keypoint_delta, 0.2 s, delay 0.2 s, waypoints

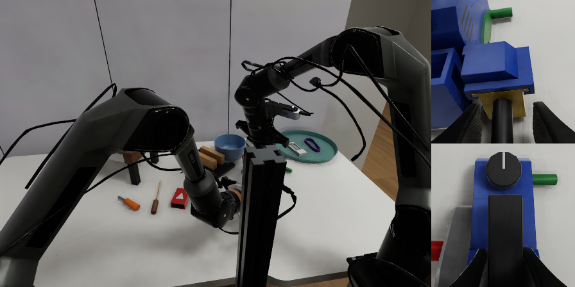R 146 392 648, 29 90 32, 73 0 -68, 20. L 121 464 539, 57 41 71, 73 13 -67, 34. Camera 498, 0 50 87, 100 0 0

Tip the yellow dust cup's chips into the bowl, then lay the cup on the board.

R500499501514500486485500513 L498501502503504495497501502
